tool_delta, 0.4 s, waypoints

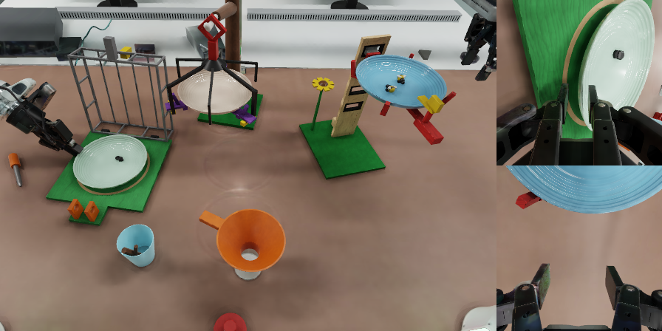R 515 387 625, 0 100 1, -12 -1 99, 54. L -472 681 623, 69 71 -16, 69 -71 -16, 20. Camera 728, 2 76 65, 100 -3 0

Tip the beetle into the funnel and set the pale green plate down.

R500500500500500500499 L497503518500500500499
